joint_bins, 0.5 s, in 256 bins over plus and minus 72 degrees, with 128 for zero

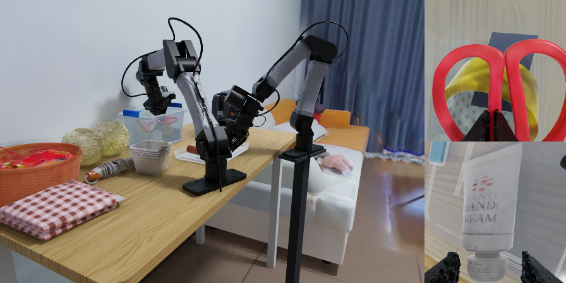R joints 52 77 31 -14 -16 25, 144 29 35, 8 54 -84, 54 -73 -42, 44. L joints -9 129 117 -62 21 57, 486 96 104, 19 -39 -90, -93 -37 -3, 6. Camera -598 780 349, 72 -64 -26, -67 -75 0

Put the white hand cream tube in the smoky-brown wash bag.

128 128 128 128 128 128 118 128 128 128 128 128 128 0
